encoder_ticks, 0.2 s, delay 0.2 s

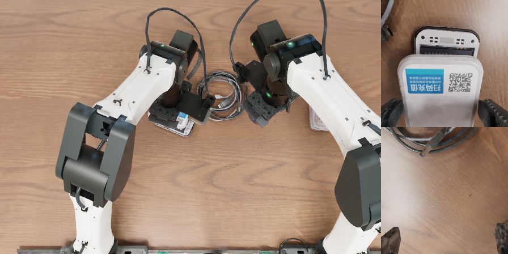R joints 21 110 89 -70 -1 -21, 336 -126 114, -1 1 -100, 65 -76 -1, 79. L joints -23 120 90 -62 1 87, 353 97 55, -4 0 -100, -94 35 3, 60. Camera 26 38 890, 33 2 -95, 0 -100 -2
2283,3294,3061,1255,2036,1809,79,1784,3411,3070,1345,2063,3038,60

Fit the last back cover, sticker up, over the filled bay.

2281,3311,3070,1250,2038,1799,78,1778,3436,3085,1349,2059,3042,54
